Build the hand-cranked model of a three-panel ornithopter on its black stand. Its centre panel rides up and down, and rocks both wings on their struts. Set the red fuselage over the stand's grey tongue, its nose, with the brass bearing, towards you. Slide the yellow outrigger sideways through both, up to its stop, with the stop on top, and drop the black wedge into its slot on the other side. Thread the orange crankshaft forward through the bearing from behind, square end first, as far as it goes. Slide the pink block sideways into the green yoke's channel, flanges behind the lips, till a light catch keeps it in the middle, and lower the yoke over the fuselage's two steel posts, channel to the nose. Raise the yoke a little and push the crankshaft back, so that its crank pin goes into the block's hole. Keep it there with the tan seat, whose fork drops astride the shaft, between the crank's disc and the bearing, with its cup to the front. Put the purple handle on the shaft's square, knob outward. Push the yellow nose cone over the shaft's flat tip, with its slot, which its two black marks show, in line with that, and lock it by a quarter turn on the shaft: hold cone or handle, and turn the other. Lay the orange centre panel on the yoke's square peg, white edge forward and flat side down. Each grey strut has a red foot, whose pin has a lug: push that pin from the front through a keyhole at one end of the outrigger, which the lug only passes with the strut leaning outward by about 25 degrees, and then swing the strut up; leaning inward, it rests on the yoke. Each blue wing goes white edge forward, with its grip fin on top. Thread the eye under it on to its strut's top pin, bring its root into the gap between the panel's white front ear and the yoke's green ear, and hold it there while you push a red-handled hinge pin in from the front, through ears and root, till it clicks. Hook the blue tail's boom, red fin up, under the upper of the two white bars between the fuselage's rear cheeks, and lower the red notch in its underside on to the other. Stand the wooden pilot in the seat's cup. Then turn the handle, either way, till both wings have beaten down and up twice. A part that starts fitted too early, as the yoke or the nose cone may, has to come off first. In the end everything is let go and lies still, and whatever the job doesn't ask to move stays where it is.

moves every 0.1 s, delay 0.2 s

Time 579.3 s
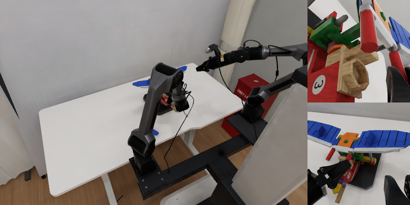C543 R556636467433561542564519574016 L522663463491528596546416529012

L500502503496501508490
L502503503494502511490
L502503503492502512490
L502503503491502511490
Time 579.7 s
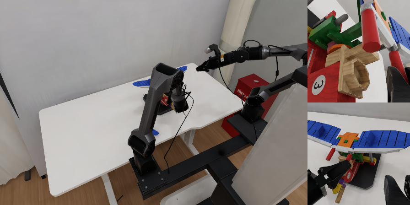C543 R556636467433561542564519574016 L522663463491528596550418529011

L502503503491501511490
L502503502491501511490
L502503502492501511490
L502503501492501510490
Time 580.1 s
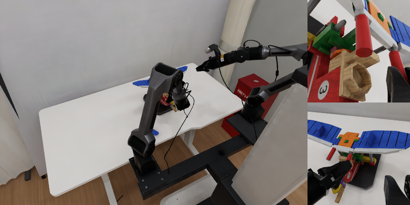C543 R556636467433561542564519574016 L522663464488533593560428534011

L500501500493500510490
L499500499493499510490
L498498499497498504490
L497495499502498498490
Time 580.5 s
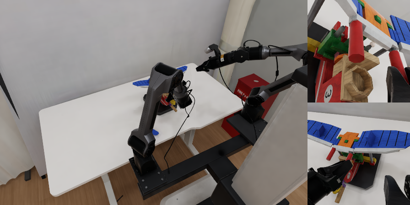C543 R556636467433561542564519574016 L522663464483537591567437538011

L497495500505498493490
L496495500506498490490
L496495501507499489490
L496495501508499489490
